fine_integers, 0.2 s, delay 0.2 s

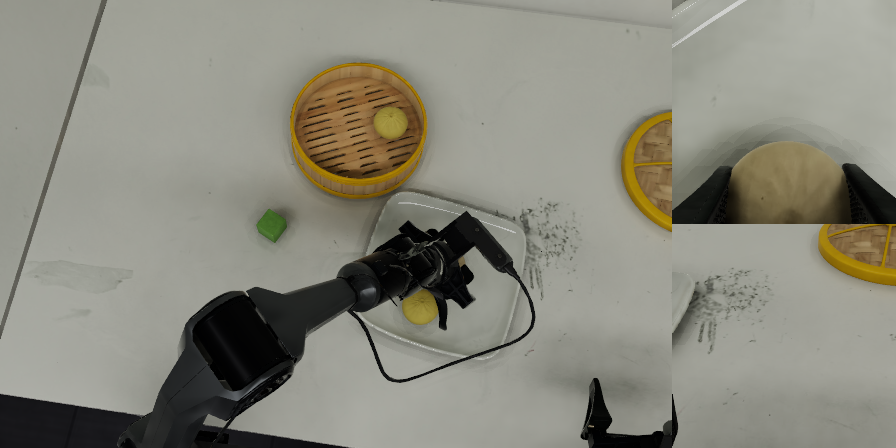R 167 -289 125, 91 6 -40, 7 -100 1, 100. L 336 -47 39, 35 -36 -87, -72 -70 0, 42. Camera 5 78 1024, 35 5 -94, 14 -99 0
16725,-28908,12480,-26060,-1035,-17044,9980,33603,-4722,3870,26273,-11107,6999,4239

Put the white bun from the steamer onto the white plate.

16725,-28910,12477,-26064,-1038,-17041,9980,33642,-4673,3002,26351,-11152,6873,3602
